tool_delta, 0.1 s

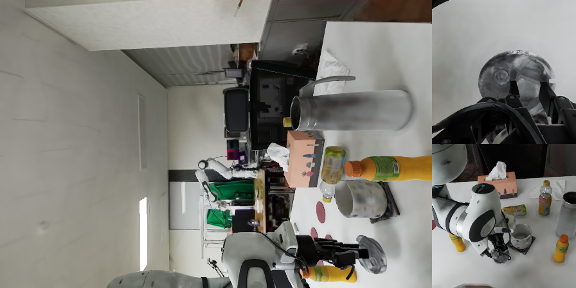R 611 319 129, -1 100 -1, 99 1 -12, 27. Camera 386, 97 -7 -25, 7 100 0

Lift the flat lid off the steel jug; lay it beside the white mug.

R497501518500501503474
